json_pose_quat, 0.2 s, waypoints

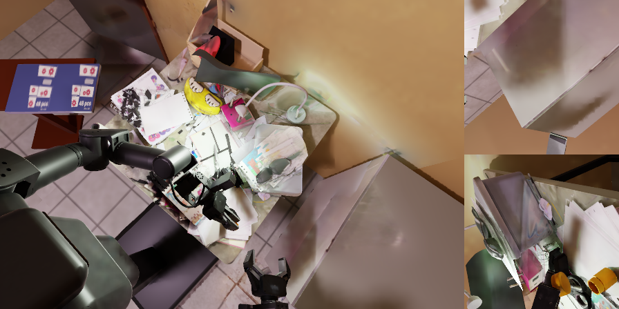R 329 -302 169, 68 61 -42, -43 79 45, 107. L 315 -179 99, 5 -89 -46, -62 -39 69, 27. Camera 323 -159 892, 19 19 -96, 70 -71 0
{"right": {"position": [0.329, -0.302, 0.169], "rotation": [0.438, -0.090, 0.837, 0.314], "gripper": 0.107}, "left": {"position": [0.315, -0.179, 0.099], "rotation": [0.485, 0.811, -0.265, 0.191], "gripper": 0.027}}

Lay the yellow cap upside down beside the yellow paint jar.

{"right": {"position": [0.329, -0.304, 0.171], "rotation": [0.368, 0.068, 0.842, 0.389], "gripper": 0.106}, "left": {"position": [0.310, -0.184, 0.093], "rotation": [0.438, 0.810, -0.324, 0.217], "gripper": 0.000}}
